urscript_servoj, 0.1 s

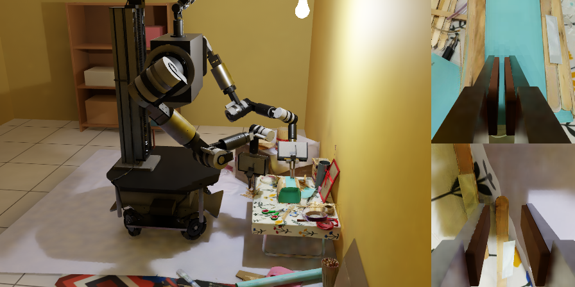R joints 127 -114 -128 -51 7 95 155, 412 25 25, 0 0 -100, -93 36 0, 20. L joints -119 -95 144 -71 -47 61 43, 599 9 103, 1 -64 -77, -100 -2 0, 3. Torso joints 203. Base. Camera 447 -1801 914, -11 93 -34, 99 12 0
servoj([2.2247, -1.9979, -2.2309, -0.8896, 0.1150, 1.6512, 2.7097]) # right
rq_move(185) # right
servoj([-2.0825, -1.6600, 2.5095, -1.2311, -0.8159, 1.0719, 0.7540]) # left
rq_move(244) # left
set_torso([0.203])
set_base([0.000, 0.000, 0.0000])

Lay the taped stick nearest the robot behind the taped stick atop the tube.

servoj([2.2228, -1.9979, -2.2338, -0.8915, 0.1116, 1.6464, 2.7095]) # right
rq_move(245) # left
